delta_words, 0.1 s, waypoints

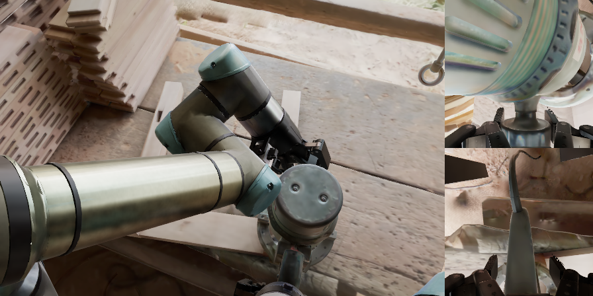R 53 621 80, 11 95 28, -95 2 32, 66. L 133 630 302, 54 78 -31, -75 62 25, 53. Camera 768, -7 85 52, 100 8 0

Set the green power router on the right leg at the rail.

R left 10 up 30 near 29 tipaway 0 close 1 L right 1 up 3 away 1 tipaway 0 close 40
